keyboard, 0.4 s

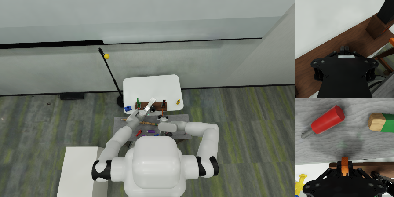R 110 1311 363, 3 87 50, -100 0 7, 11. L 28 1344 467, 39 73 56, 82 0 -57, 1. Camera 1368, -2 93 38, 100 2 0

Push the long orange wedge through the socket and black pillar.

R> d1 w6 x11 L> a1
